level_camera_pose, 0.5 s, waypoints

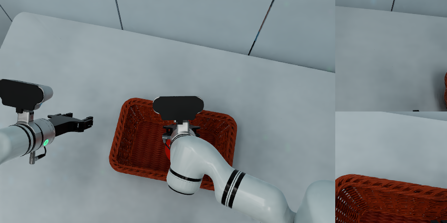R 33 849 260, -1 87 49, 100 2 -1, 5. L -214 785 258, 26 85 45, 96 -17 -23, 47. Camera 951, 0 94 33, 100 0 0
R508712315499587549600502499005 L447696315526585545596483477047

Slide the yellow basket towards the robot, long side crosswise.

R508714316499587549600502499000 L446696315526585546596483477048
